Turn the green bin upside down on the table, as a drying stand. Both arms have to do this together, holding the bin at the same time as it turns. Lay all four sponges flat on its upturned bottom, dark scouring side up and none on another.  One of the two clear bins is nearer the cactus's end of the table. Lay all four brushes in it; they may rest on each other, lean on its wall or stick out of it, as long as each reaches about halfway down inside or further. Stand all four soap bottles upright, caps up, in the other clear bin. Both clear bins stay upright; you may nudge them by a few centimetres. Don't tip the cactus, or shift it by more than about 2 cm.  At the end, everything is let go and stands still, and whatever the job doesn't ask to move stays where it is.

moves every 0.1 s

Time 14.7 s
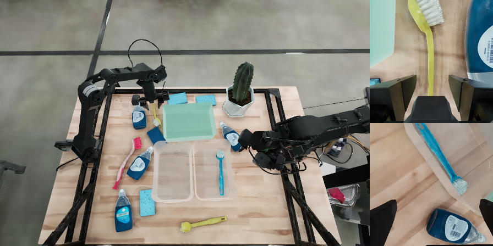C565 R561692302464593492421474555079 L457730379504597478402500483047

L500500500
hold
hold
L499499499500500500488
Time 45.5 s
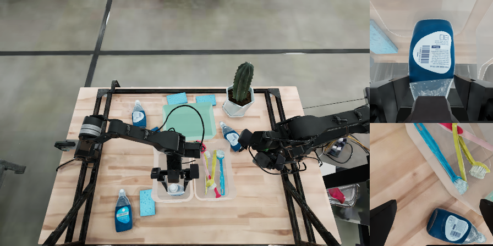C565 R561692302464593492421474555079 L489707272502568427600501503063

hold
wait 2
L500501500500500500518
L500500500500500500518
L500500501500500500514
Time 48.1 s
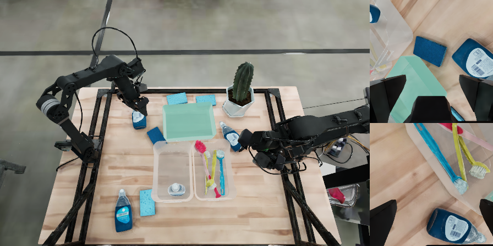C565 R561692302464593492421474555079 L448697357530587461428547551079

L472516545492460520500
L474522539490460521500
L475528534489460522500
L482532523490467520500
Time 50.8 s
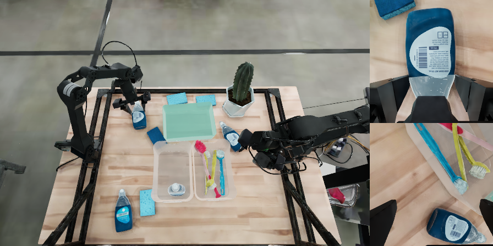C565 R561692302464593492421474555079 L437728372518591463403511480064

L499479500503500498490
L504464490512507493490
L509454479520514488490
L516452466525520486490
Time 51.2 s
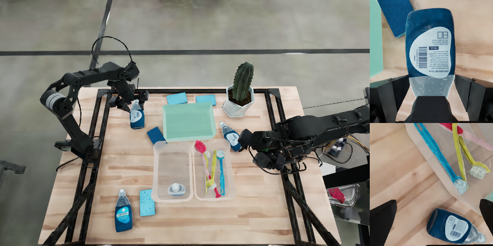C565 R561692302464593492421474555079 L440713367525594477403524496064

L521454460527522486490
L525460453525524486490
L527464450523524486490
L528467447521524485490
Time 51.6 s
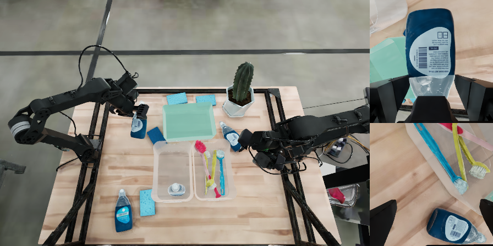C565 R561692302464593492421474555079 L450697348540592498415537538064

L529469445520525484490
L529472444518526482490
L529473444517526481490
L528476444518526479490
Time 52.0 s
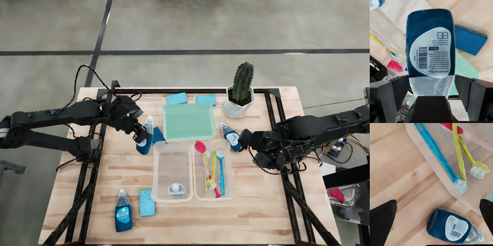C565 R561692302464593492421474555079 L462687325561579502446541573064

L528479443519527478490
L526485442522527476490
L525489443525527475490
L521500449525523476490
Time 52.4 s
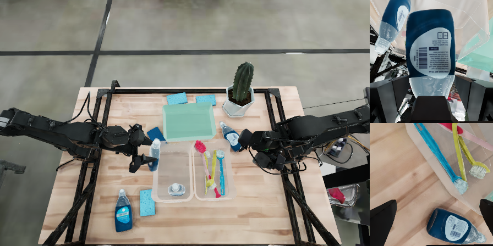C565 R561692302464593492421474555079 L472682302583555495490524597064

L518508456524519478490
L512525469518512484490
L508534480512507489490
L504538490506503494490
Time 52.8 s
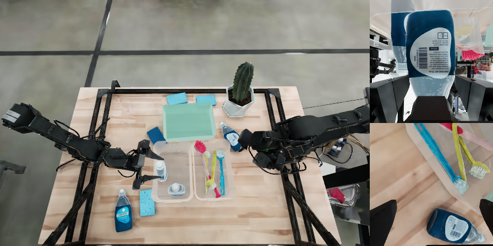C565 R561692302464593492421474555079 L477692291591539491510501600064

L501538495502501498490
L500532499
L500526500
L501517500
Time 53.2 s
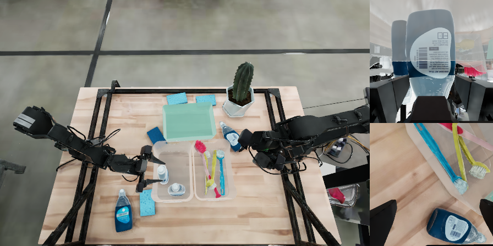C565 R561692302464593492421474555079 L477705290592539491510500599064

L500511500
L500505500
hold
hold
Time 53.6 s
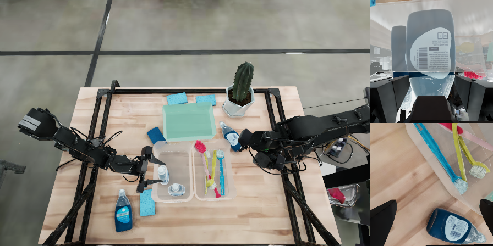C565 R561692302464593492421474555079 L477707290592538491510500599064

hold
L500499500500500499517
L500499500500500499517
L499499500501500500514
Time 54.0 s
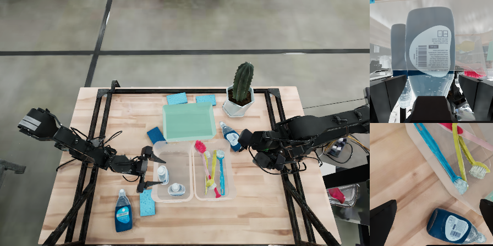C565 R561692302464593492421474555079 L477706290592538491510500600078

hold
L493494501
L488487500500502500500
L473485495500511504500
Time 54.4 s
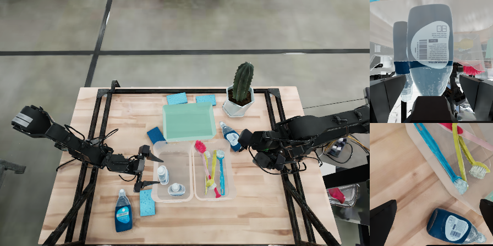C565 R561692302464593492421474555079 L473702290592538489512500599079

L461485491501519507500
L451493480504529511500
L447498471505535512500
L447502464506539510500
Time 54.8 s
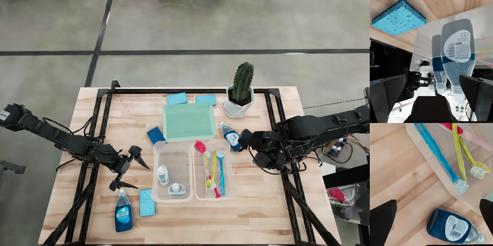C565 R561692302464593492421474555079 L455700281573552456551501586079

L448506462507539508500
L453514462508542506500
L456521464508544505500
L467527470505540502500
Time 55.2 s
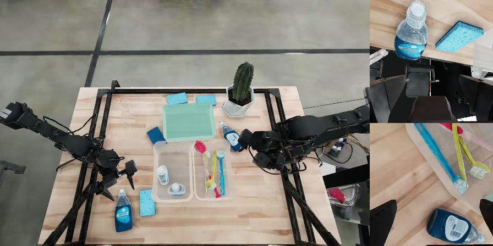C565 R561692302464593492421474555079 L437706267534563430590500544079

L475533476503534501500
L487527486501520500500
L495520492501509500500
L499510497
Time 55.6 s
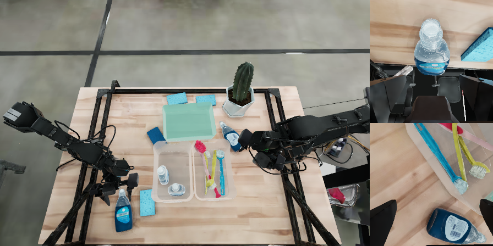C565 R561692302464593492421474555079 L432715261516564425598500521079

L499504499
hold
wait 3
L500507499
L501513497
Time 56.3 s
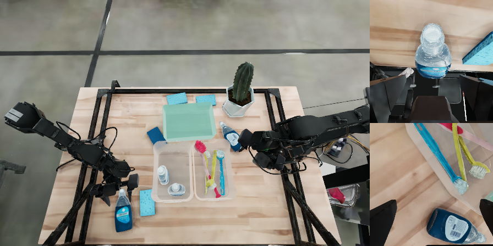C565 R561692302464593492421474555079 L432718261515564425598500520079

L501518495
L502520494
L501518495
L501514496
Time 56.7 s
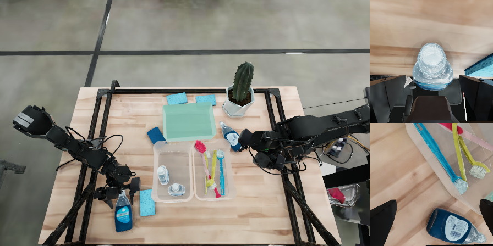C565 R561692302464593492421474555079 L432725258515564425598500520079

L501509497
L500506498
L500504499500500500466
L500502500500500500466
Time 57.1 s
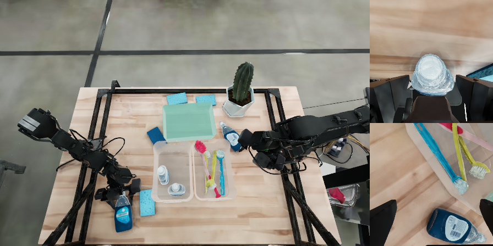C565 R561692302464593492421474555079 L432727258515564425598500520066

L500500500500500500477
L500500500500500500483
L500500500500500500483
L500500500500500500483
L501492502500499500490
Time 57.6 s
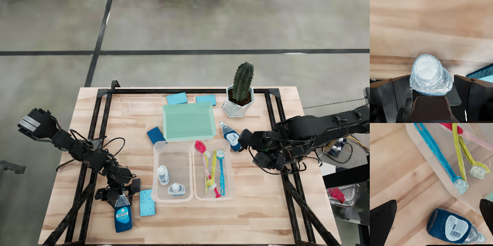C565 R561692302464593492421474555079 L432727258516564425598500520063

L500484504499498501490
L509467508496491504490
L517453512493484508490
L524443515490479511490
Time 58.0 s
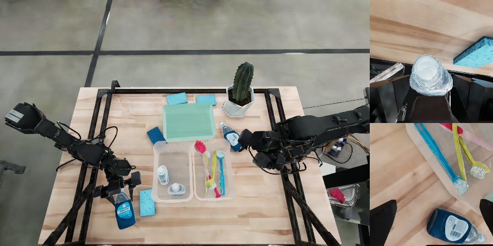C565 R561692302464593492421474555079 L437714262522562425593510536063

L526441518488477513490
L529441520487475515490
L531443523486474516490
L531448527486472518490
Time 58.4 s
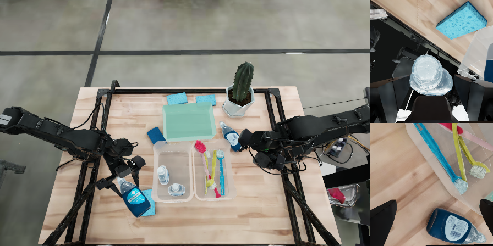C565 R561692302464593492421474555079 L449692271537555425570537562063

L532452530486471519490
L532460535485468521490
L532466538484467522490
L531475540483466525490
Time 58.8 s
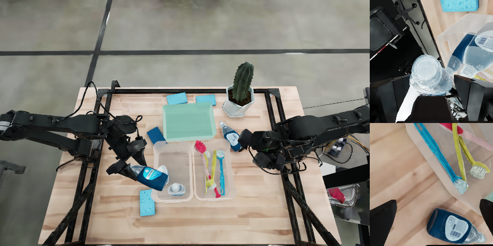C565 R561692302464593492421474555079 L462677285553554435522566572063

L531481541482465526490
L528492539481466529490
L527500536480467531490
L523511530479469534490
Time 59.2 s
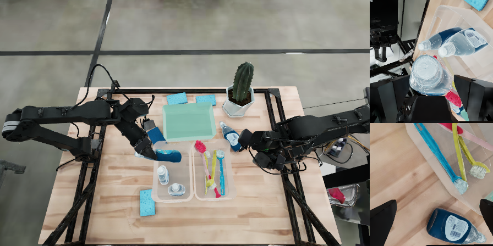C565 R561692302464593492421474555079 L473676301557563447460578549063

L521518525478471535490
L517526518478473537490
L515531514478475539490
L512535508480478538490
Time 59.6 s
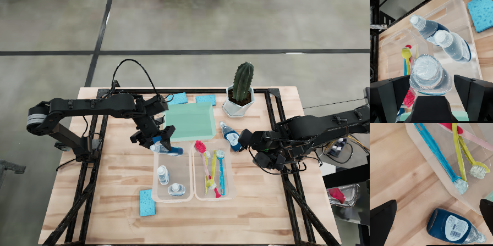C565 R561692302464593492421474555079 L479688308540574446413550504063

L510536505482480536490
L508533502485484531490
L506531501487486528490
L505527501492490520490
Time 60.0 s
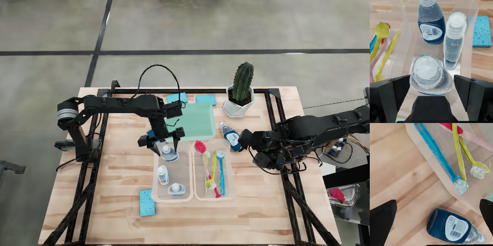C565 R561692302464593492421474555079 L481702309521576438403508477063

L504525501494493514490
L503518501497496506490
L501513500
L501505499
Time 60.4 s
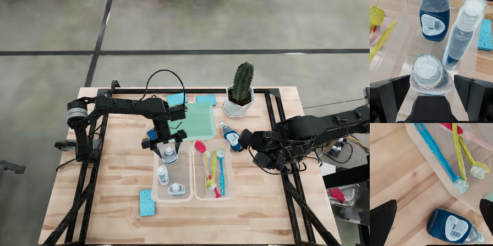C565 R561692302464593492421474555079 L481707308518574436404499472063

L500503500
L500502500
L500502500
L500502501
L500502501
L500502501
L500502501
L500502501
R501503506504496501500 L500502501500500501518
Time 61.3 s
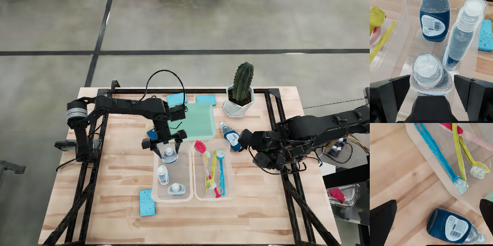C565 R561692302464593492420474554079 L481707308518574435404499472064

R502507512508492501500 L500502501500501501518
R506514521515483499500 L500502501501501500514
R508518529521476497500
R510523533525470495500 L498489505501499499500
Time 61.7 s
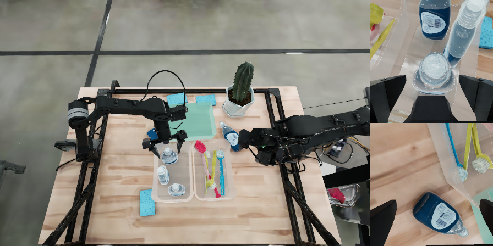C565 R564698312467594503409467525079 L481708309517575436404499473079

R510525534527467493500 L496480510502498499500
R507529531525466493500 L486470521515503490500
R505531527523465494500 L476465529527508482500
R501531519519470497500 L464471525535519480500
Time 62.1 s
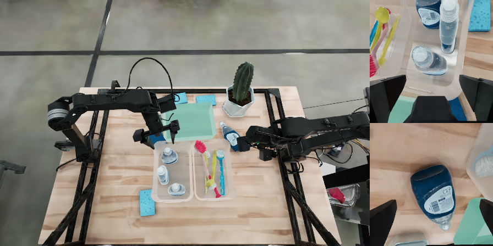C565 R566709323470594518408476470079 L475696318526585454404520482079

R498530512515475500500 L457479517538526483500
R497522506508486501500 L452489502538534487500
R497516503504494501500 L450494494537537490500
R497507501 L456498488531534493500
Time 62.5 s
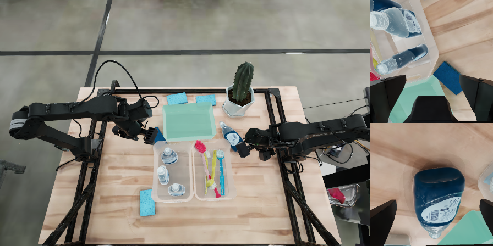C565 R565717326465591521415479451079 L456690318530595487415532541079

R499503500 L461501488526530494500
L473501490518521495500
L483501493512515496500
L492500496505507498500
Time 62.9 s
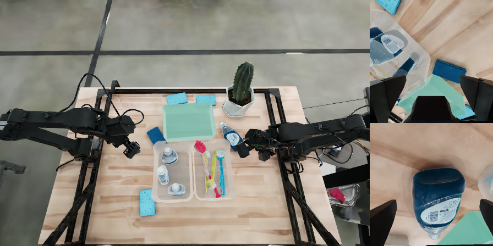C565 R565717326465591521415479451079 L447690314534594499432525569079

L497500499
hold
hold
hold
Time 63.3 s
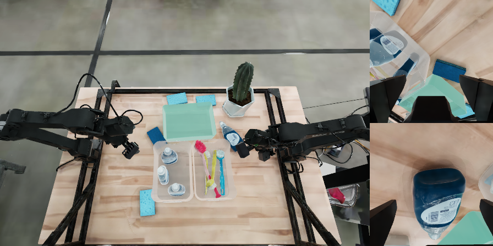C565 R565717326465591521415479451079 L446690314534594499432525569079

hold
R497509500
R493517499
R492522499
R493523500
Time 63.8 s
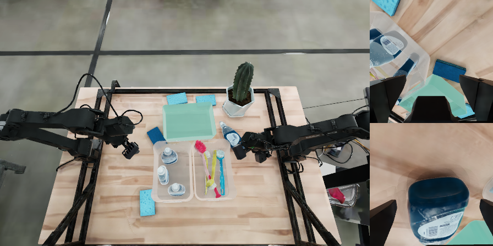C565 R563724326465591521415479451079 L446690314534594499432525569079

R496518500
R497511500
R498505500500499499468
R499502500500499499468
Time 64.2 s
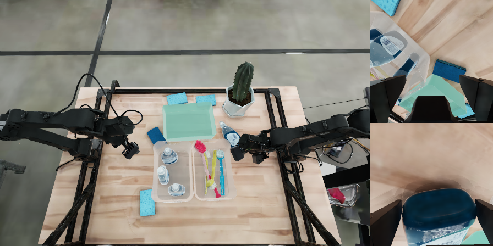C565 R562728326465591521415480451067 L446690314534594499432525569079

R499500500500500500480
R500500500500500500482
R500500500500500500483
R500500500500500500483
R501492500498506500490
R502484500496511500490
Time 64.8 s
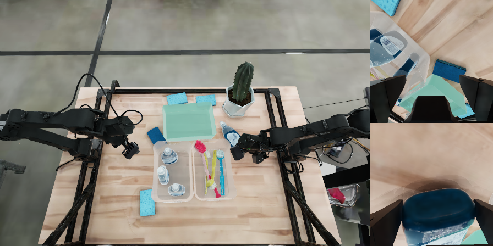C565 R563727326467592521413480455066 L446690314534594499432525569079

R505475500494526500490
R510471500492538499490
R515477501493548500490
R520487502494550500490
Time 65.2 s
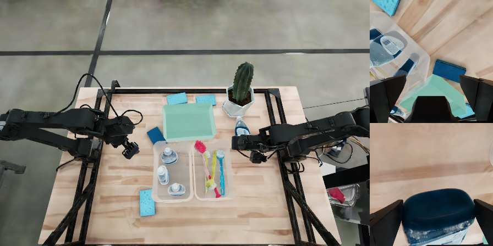C565 R568718326482594528403479508066 L446690314534594499432525569079

R520503501498547499490
R518512501502544498490
R511521501505534497490
R506524501506526496490
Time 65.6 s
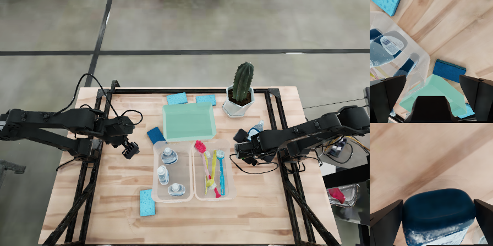C565 R574723326503593537421480557065 L446690314534594499432525569079

R502521501504514496490
R501516500503507498490
R500508500501502500515
R500502500501500500515
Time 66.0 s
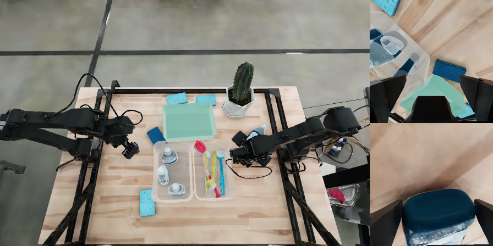C565 R575728326509591540426479564072 L446690314534594499432525569079

R499498500500500500512
R499498500
R501498503496499503500
R503499505491499506500
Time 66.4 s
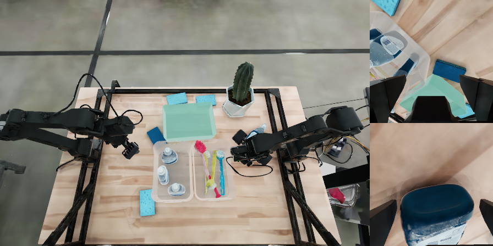C565 R575728327507593537426480565079 L446690314534594499432525569079

R508498510482497511500
R510496513475496516500
R513497514472495518500
R513497514472495518500
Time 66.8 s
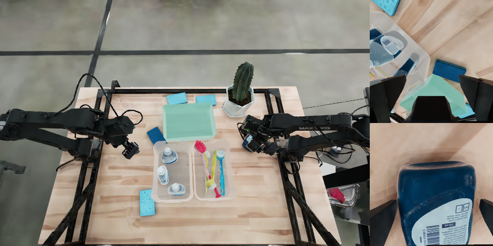C565 R580727331486599502428489568079 L446690314534594499432525569079

R513500514473495518500
R512502514473495518500
R511504513475496516500
R510504512477496515500
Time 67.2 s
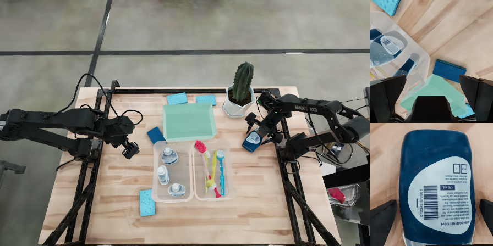C565 R584728336464586465426496567079 L446690314534594499432525569079

R508504509481497512500
R507504507485498510500
R505502505490498507500
R503501504493499505500
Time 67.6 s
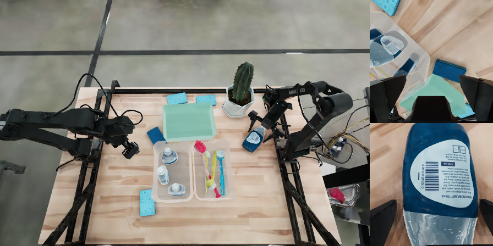C565 R586729338455573448424499565079 L446690314534594499432525569079

R501501502496499502466
R500501501499500500466
R500500500500500500478
R500500500500500500482
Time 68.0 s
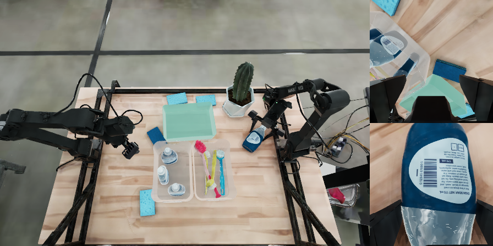C565 R586730338454571447424500565064 L446690314534594499432525569079

R500500500500500500482
R500500500500500500482
R500491500502499500490
R500482499503497501490
R496473490511484502490
R491468481519472504490
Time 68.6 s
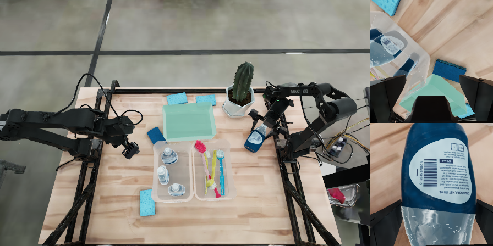C565 R585722336460576448416492554064 L446690314534594499432525569079

R487467473523461507490
R484467471524457508490
R481468472524454511490
R479468473523455512490
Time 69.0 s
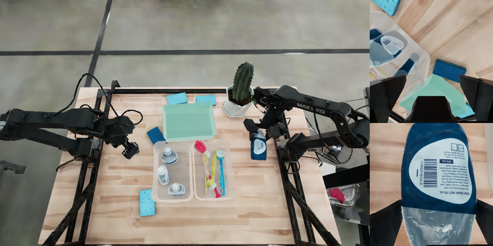C565 R578709325479588457404473491064 L446690314534594499432525569079

R475468473522456514490
R471467473522456515490
R464466473521460518490
R458464474520464520490
